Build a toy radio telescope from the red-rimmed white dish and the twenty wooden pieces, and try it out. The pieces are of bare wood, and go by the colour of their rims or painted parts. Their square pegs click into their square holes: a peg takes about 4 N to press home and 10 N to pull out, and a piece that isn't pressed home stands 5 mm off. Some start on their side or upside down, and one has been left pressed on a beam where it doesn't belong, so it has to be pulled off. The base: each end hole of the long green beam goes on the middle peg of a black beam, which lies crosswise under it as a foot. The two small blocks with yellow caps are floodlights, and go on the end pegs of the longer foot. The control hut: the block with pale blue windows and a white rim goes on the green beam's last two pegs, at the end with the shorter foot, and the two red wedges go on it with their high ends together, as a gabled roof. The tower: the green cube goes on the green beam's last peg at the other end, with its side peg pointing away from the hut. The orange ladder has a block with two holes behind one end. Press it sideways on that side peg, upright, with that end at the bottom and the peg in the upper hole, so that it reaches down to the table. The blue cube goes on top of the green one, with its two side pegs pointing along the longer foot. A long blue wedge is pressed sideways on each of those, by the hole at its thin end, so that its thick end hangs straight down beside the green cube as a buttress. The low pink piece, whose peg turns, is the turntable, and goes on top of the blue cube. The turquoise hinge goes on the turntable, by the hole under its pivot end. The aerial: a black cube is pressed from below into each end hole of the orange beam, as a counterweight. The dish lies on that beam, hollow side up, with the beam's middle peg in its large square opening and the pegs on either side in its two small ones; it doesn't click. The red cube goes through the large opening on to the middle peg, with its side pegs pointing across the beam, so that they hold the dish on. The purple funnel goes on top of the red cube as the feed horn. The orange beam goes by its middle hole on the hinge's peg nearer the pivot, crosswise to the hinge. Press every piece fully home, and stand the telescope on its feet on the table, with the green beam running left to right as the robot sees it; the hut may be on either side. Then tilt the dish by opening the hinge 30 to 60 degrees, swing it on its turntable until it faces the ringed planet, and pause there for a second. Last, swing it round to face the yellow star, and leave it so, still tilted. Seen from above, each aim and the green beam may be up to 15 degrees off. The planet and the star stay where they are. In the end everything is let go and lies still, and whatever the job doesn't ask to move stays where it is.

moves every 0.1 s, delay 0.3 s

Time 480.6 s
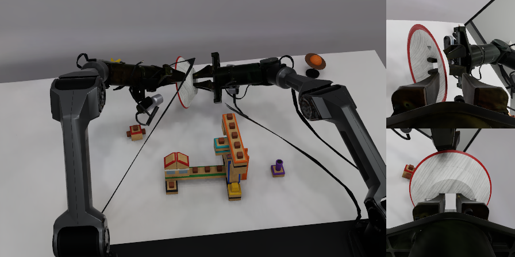C547 R493731516404526511495447584017 L488720507581541541558433453031

R500500500500500500509 L498502504
R500500500500500500510 L498502503
R500500500500500500510 L499502502
R500500500500500500509
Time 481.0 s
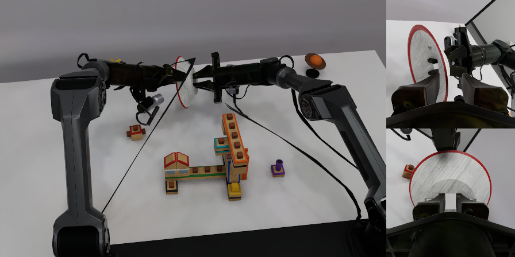C547 R493731516404526511495447584017 L487720507581541542558434453031

R500500500500500500509
R500500500500500500510
R500500500500500500510
R500500500500500500509
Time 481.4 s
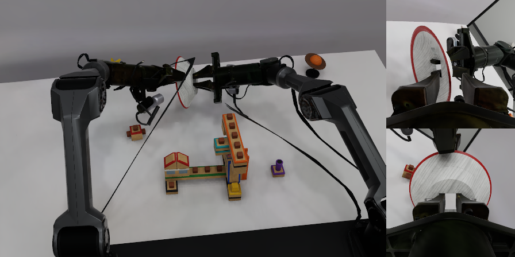C547 R493731516404526511495447584017 L487720508580542543559434454031

R500500500500500500509 L500499500500500500469
R500500500500500500510 L500500500500500500469
R500500500500500500510 L500499500500500500483
R500500500500500500510
R500500500500500500510
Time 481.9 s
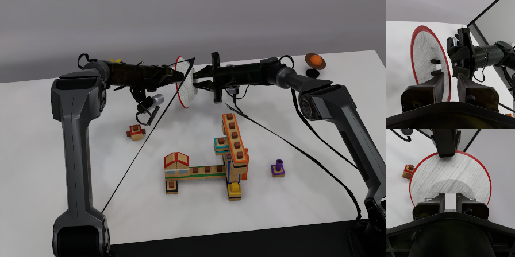C547 R493731516404526511495447584017 L487721508580542543559434454003

R500500500500500500510
R500500500500500500510
R500500500500500500510
R500500500500500500510
R500500500500500500510
R500500500500500500489
R500500500500500500489
R500500500500500500493
hold
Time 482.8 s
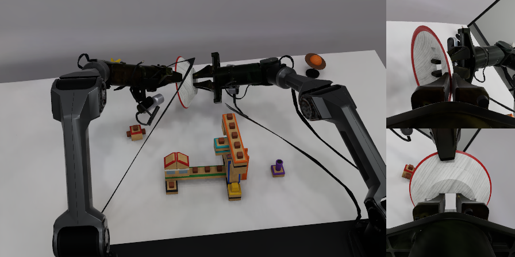C547 R493731516404526511495447584014 L487721508580542543559434454003

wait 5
R505499499
R509497499
R515495498
R519492498
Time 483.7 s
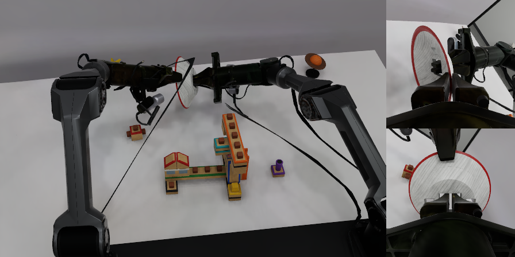C547 R493731516404526511495447584004 L487721508580542543559433455003

R520490499
R518490499
R515491498
R512492497
